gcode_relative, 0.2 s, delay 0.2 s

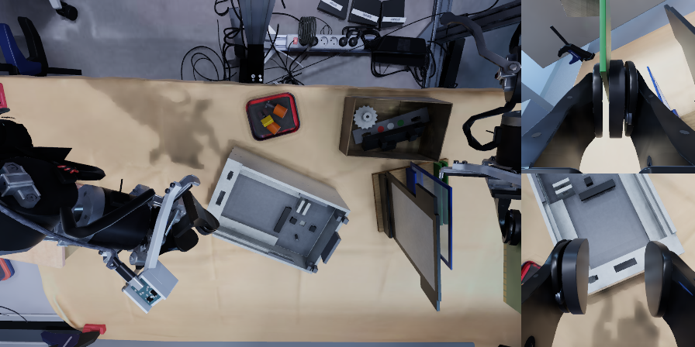R 340 -87 240, 53 55 -65, 67 -74 -7, 35. L 327 321 264, 99 15 1, 13 -84 -52, 3. Camera 148 1 553, 32 -1 -95, -1 100 -2

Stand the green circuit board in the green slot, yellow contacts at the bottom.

T1 G91 G1 X0.0 Y0.0 Z0.0 A0.0 B0.0 C0.0 S36.2
T2 G91 G1 X-2.0 Y12.0 Z-25.8 A-9.5 B6.7 C2.7 S0.0
